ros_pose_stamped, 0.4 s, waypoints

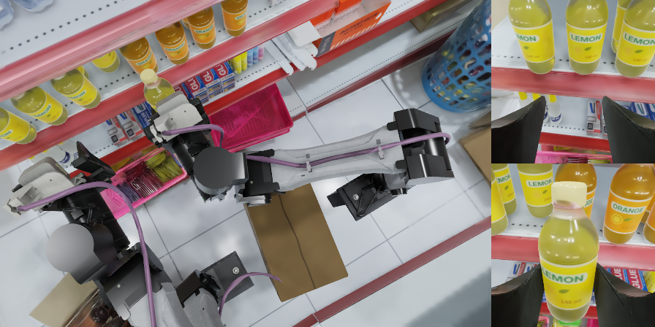R 341 123 732, 100 4 6, 4 -100 3, 46. L 339 320 732, 100 8 5, 8 -100 -1, 57. Camera 78 109 1229, 18 -11 -98, -50 -87 0
right_pose: {position: {x: 0.3411, y: 0.1230, z: 0.7318}, orientation: {x: -0.684, y: -0.024, z: -0.729, w: 0.002}}
right_gripper: {position: 0.0455}
left_pose: {position: {x: 0.3393, y: 0.3198, z: 0.7324}, orientation: {x: -0.690, y: -0.026, z: -0.722, w: 0.034}}
left_gripper: {position: 0.0574}

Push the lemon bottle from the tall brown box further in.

right_pose: {position: {x: 0.3385, y: 0.1299, z: 0.7382}, orientation: {x: -0.681, y: -0.014, z: -0.732, w: 0.011}}
right_gripper: {position: 0.0000}
left_pose: {position: {x: 0.3254, y: 0.3277, z: 0.7410}, orientation: {x: -0.703, y: -0.002, z: -0.711, w: -0.002}}
left_gripper: {position: 0.0583}
